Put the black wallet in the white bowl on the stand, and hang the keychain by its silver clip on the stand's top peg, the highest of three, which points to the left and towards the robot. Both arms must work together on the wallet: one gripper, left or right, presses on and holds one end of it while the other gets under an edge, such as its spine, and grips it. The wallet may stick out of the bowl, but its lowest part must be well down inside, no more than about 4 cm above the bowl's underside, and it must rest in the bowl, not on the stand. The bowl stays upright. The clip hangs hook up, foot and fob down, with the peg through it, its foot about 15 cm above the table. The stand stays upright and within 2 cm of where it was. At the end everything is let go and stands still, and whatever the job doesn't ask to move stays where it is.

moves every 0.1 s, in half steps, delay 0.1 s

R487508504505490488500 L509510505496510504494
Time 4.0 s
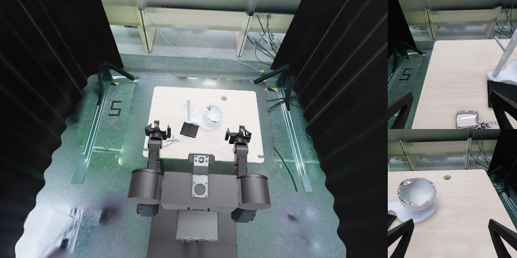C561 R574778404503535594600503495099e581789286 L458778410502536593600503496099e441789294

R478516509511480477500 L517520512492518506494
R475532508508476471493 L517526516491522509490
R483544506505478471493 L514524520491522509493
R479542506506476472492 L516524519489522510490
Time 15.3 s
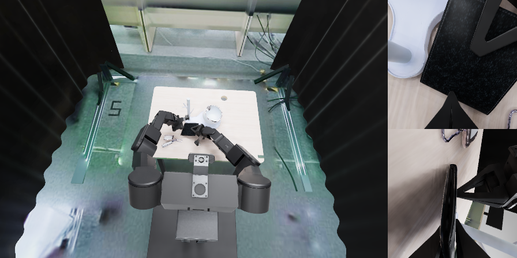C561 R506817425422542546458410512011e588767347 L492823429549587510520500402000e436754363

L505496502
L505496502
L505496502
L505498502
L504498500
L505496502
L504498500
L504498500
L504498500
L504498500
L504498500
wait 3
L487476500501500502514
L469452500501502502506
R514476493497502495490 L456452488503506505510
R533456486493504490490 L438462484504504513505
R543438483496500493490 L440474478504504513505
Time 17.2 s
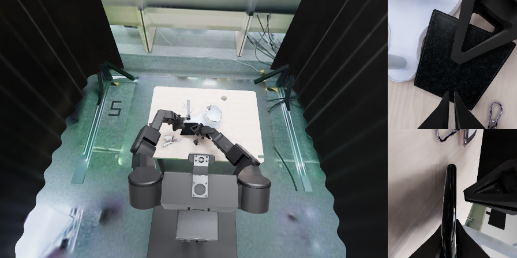C561 R505813424423546544456412516011e590766347 L491815424546589505513499401010e433756360

R561438492497502490490 L452478470502506513512
R562436494494504487490 L454472469503508514511
R549432496497504490490 L453472477504506513507
R548430507499504489490 L460484478504504512508
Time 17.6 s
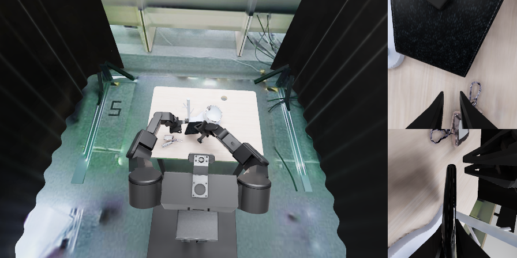C561 R513803422428554544449416521011e599761347 L487812415540592501505499400021e428760355

R555436511492504484490 L469494478504506513508
R563434518491504482490 L475498472502506513505e470492488
R546452517499504489490 L475498486500502509500e473486495
R546462520497504490490 L471508496504500512500
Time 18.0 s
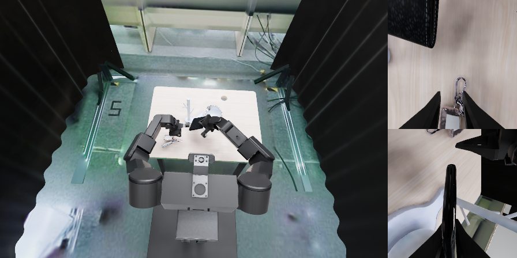C561 R520790426435563543442422526011e604753352 L488812409536593499500499400028e426761352

R554470518488506484490 L479514499503498510500
R566452534488508479490 L491518491501500506500
R554456533496506487490 L487514495501500506500
R556466532493506486490 L494510496
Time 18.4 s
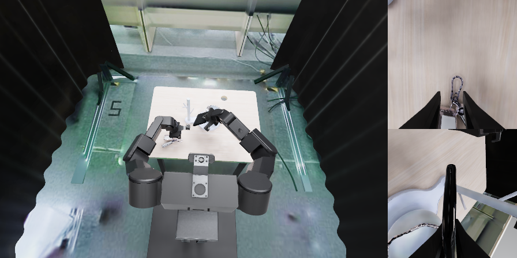C561 R525780431442571540436429531011e605744358 L488815407533595499499499400028e426762352

R564480522484508481490 L495512498501500506500
R575466539487510478490 L497518495499500507500
R560464535493508486490 L494516496501500506500
R567480536491510482490 L483508502
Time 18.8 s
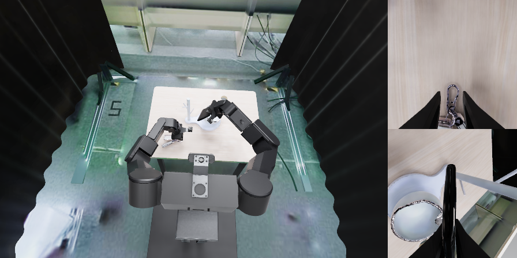C561 R532772436450579536430439537011e605733364 L492817406532595499497500400028e428763351

R580504530481512476490 L474504506501496506500
R580504536483514475490 L474500511501496506500
R572494542487512478490 L475500508
R558506531486508480490 L476500510
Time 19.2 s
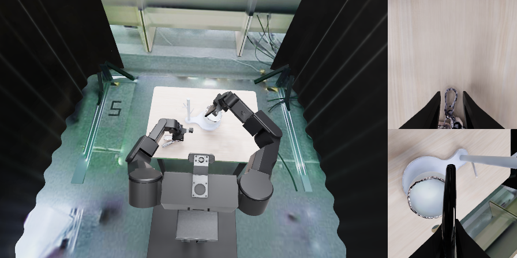C561 R544771441463589528425454547011e603721369 L491818405531595499497500400028e428763351

R548520525486508480490 L476498510
R543520519488508484490 L482498509
R532512515495506489490 L483500506
R524514513496506493490 L487498504
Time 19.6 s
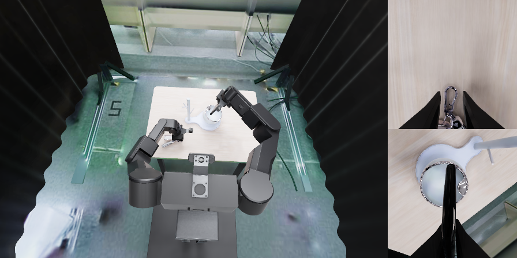C561 R550773446473594523422465552011e599714373 L490818405530596499498499400028e428763351

R519520506496504496490 L493498504
R516524505495504494490 L497498504
R516522505497504495490 L500496504
R517520507497502495490 L499496503
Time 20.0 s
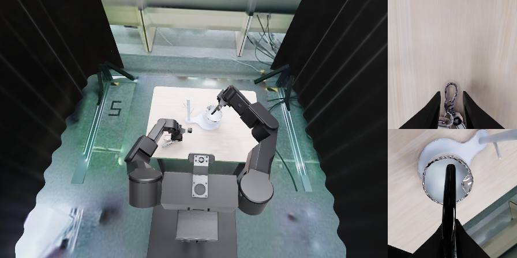C561 R551775447476595521422468554011e597713374 L489818405529596499498500400028e427763351

R516520505496502496490
R516518505496504496490
R513510503
R512504501
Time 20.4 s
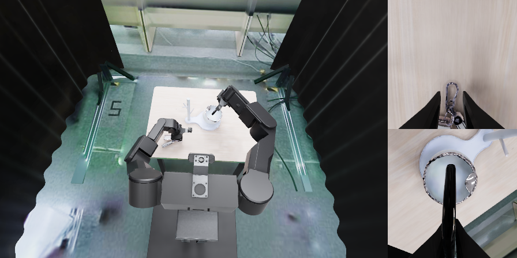C561 R552778448477595520422470555011e595713375 L489818406529596499498500400028e427763351

R512504501
R511504499
R513506498
R509504500
R509504500
R508504498
R506502499
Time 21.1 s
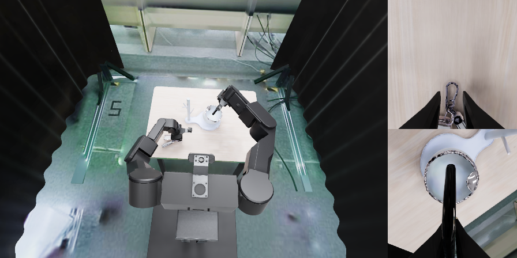C561 R553778448478596520422471555011e594713375 L489818406529596499498500400028e427763351

R504502498
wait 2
R493510495497500499490
R487518491
R486524494
R479532495496498500490
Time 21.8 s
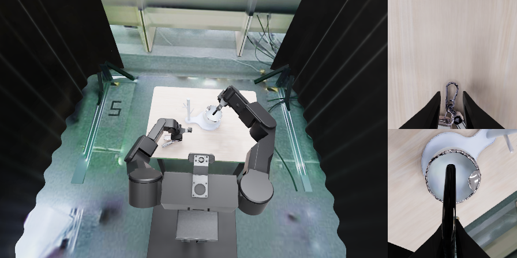C561 R553779448480596520422472556011e594714375 L489818406529596499498500400028e427763351

R477534498
R479532502
R490526507500500500490
R501520511504502498490
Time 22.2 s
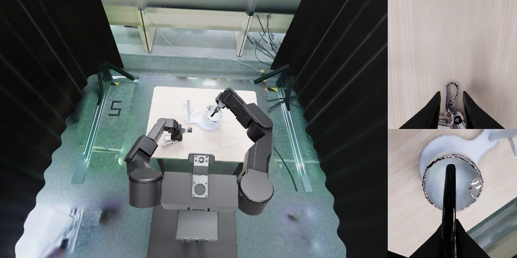C561 R551785448479596519422472555011e591717375 L489818406529596499498500400028e427763351

R497518504512504492490
R486520494516506488490
R471522481515502490490
R467518483514500493490
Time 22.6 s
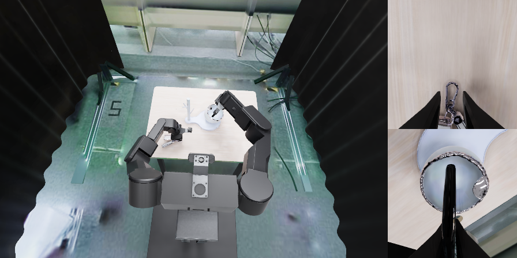C561 R552789449490595530422474557011e591721374 L489818406529596499498500400028e427763351

R474520488512500501490
R480524492508498507490
R488524493504498509490
R496516493
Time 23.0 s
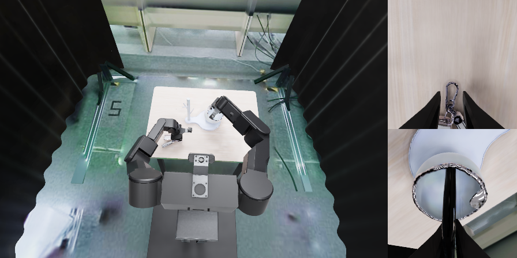C561 R548793448489593536422469555011e592727372 L489818406529596499498500400028e427763351

R504514494502502504490
R504514496
R502518495503500505490
R504518494503500505490
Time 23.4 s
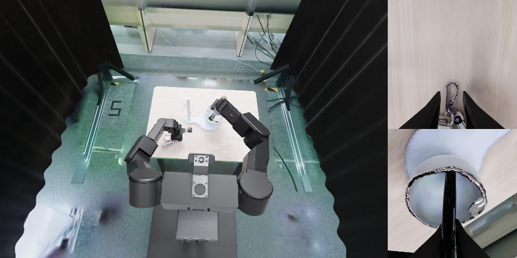C561 R547795448487591538423467554011e592730371 L489818406529596499498500400028e427763351

R505522491501502506490
R503514492
R502508495
R502504495
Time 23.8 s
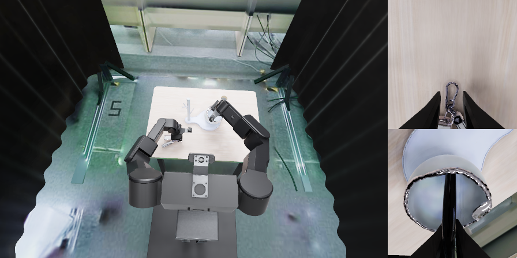C561 R547797448487591540424465554011e593732370 L489818406529596499498500400028e427763351

R502504495
R502504495
R502502495
R503502496
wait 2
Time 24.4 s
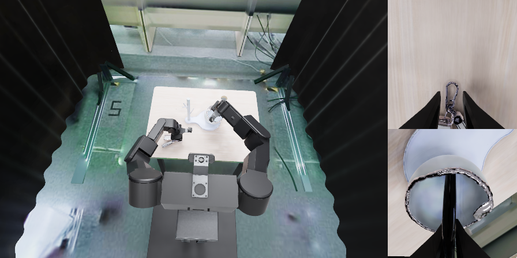C561 R548797447486591539424465554011e594733370 L489818406529596499498500400028e427763351

hold
R509502496
R518502496
R516504496500500500530
R509500500501500497530
R499498503502500499525
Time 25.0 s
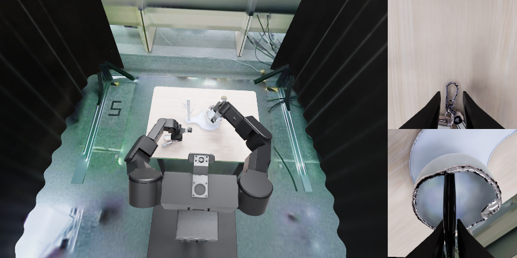C561 R550798446485591539424464555034e595733369 L489818406529596499498500400028e427763351

R497496504502500499506
hold
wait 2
R507472496
R515446490
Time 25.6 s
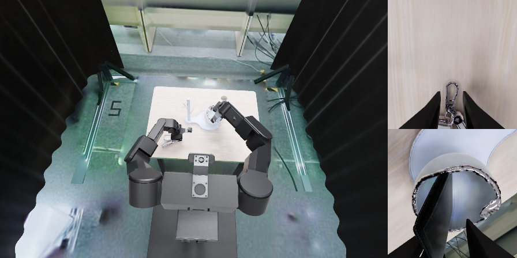C561 R550798445486591538424466555039e597732368 L489818406529596499498500400028e427763351

R521420488
R529404490
R527410482506500504500
R527418473504502504500
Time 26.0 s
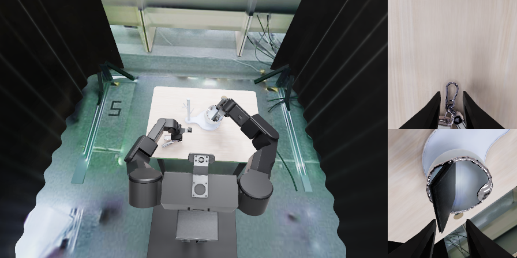C561 R555784441486591538425465556039e605729366 L489818406529596499498500400028e427763351

R529450468504512513500
R531468471507520523500
R531496460503524530500
R538512455502526526500
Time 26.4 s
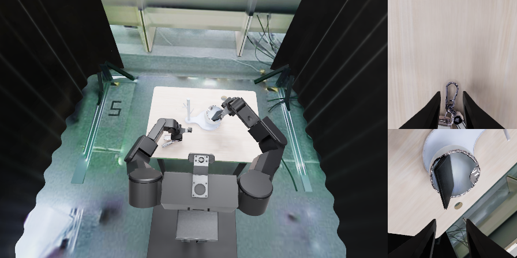C561 R561776435479588543438454563039e613734358 L489818406529596499498500400028e427763351

R538504459503526528500
R535494463505526529500
R525494479504516516500
R522500478503512514500e519524462
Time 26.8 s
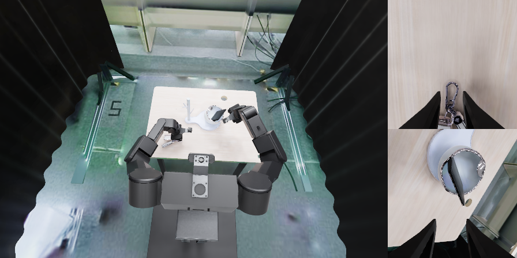C561 R567778428473583548458444572039e617747346 L489818406529596499498500400028e427763351

R523496480504516516500e516524461
R537500475502518513500
R524506481499510507500
R511498490504506507500
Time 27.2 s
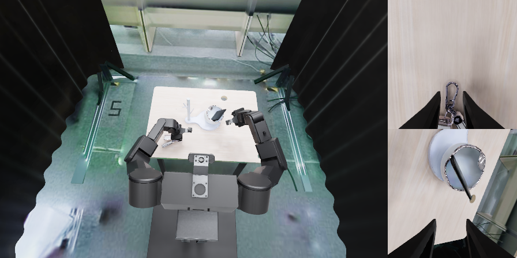C561 R571778424470580551469441575039e619753339 L489818406529596499498500400028e427763351

R511496490502508508500
R513500487500510509500
R507502488500508509500e511508477
R503502487503506510500e513504478
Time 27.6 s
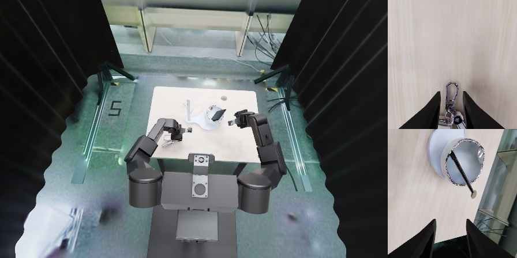C561 R572777422467577555479438575039e619756335 L489818406529596499498500400028e427763351

R519504488502508504500
R524510486499508503500
R510500493
R504498498e510492497
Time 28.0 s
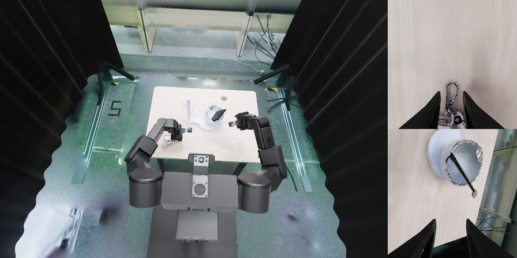C561 R574778420467576556483437576039e620758332 L489818406529596499498500400028e427763351

R504498500e511490499
R511502499
R507502501
hold
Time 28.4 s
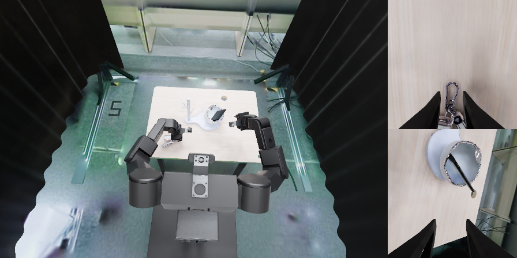C561 R574778420467576557483436575039e621757331 L489818406529596499498500400028e427763351

hold
R504500500
R503498501
hold
